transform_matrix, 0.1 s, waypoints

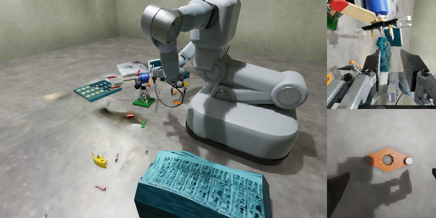R 248 -129 64, -14 22 -97, 82 57 1, 100. L 289 124 350, 66 -66 -36, 19 -31 93, 26. Camera -277 1069 770, 41 -73 -54, -87 -49 1
right matrix: -0.556 0.820 -0.138 0.248 0.789 0.572 0.221 -0.129 0.261 0.014 -0.965 0.064; gripper: 0.100
left matrix: 0.724 0.186 0.664 0.289 0.684 -0.315 -0.658 0.124 0.087 0.931 -0.355 0.350; gripper: 0.026

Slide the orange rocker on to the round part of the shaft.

right matrix: -0.544 0.827 -0.144 0.248 0.795 0.563 0.227 -0.130 0.268 0.009 -0.963 0.061; gripper: 0.101
left matrix: 0.724 0.186 0.664 0.289 0.684 -0.315 -0.657 0.124 0.087 0.931 -0.355 0.350
